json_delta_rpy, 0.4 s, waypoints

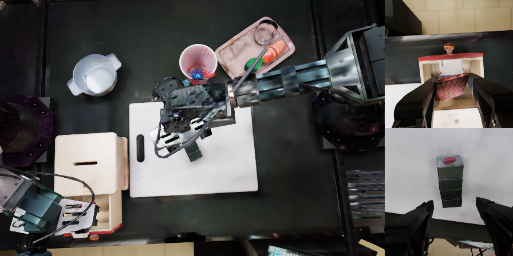R -62 -15 83, -16 -9 -98, 37 -93 3, 56. L -242 235 144, -41 -2 -91, 0 100 -2, 36. Camera -134 -23 712, 17 0 -99, -5 -100 -1

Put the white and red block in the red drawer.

{"right": {"position": {"x": -0.1, "y": -0.2, "z": -0.3}, "rotation": {"roll": 0.0, "pitch": 0.1, "yaw": 0.0}, "grip": 0.94}, "left": {"position": {"x": 17.5, "y": 2.6, "z": -36.2}, "rotation": {"roll": 2.0, "pitch": -2.9, "yaw": 0.5}, "grip": 0.48}}
